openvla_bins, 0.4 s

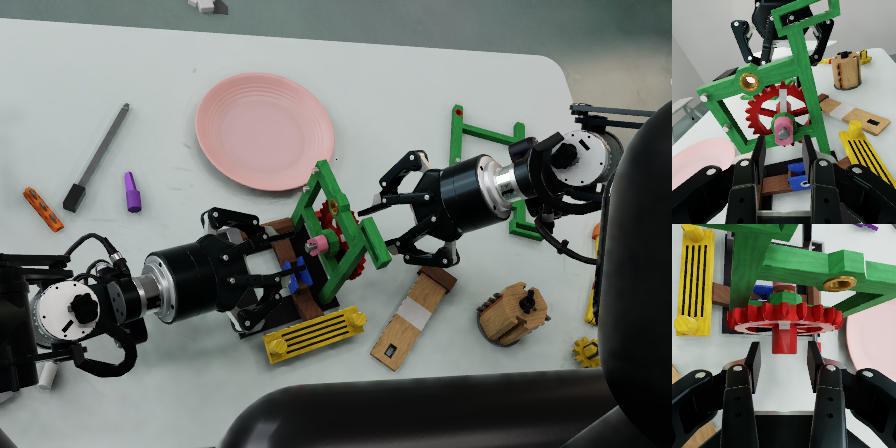R 46 6 879, -76 28 58, -29 -95 7, 40. L -53 34 841, 77 -20 61, 28 96 -5, 36. Camera 857, 27 -45 -85

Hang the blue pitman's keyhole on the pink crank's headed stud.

135 125 124 128 128 128 118 128 128 128 128 128 128 108
